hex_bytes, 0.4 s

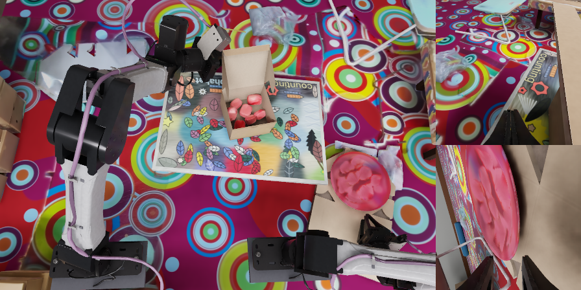R 527 875 105, 10 49 86, -8 87 -49, 22. L 69 618 501, 86 34 38, 41 -3 -91, 0. Camera 944, 6 93 37, 100 -7 0

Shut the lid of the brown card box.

A296F67EE6D889484BFFF89A9D77818776E97D3FFF
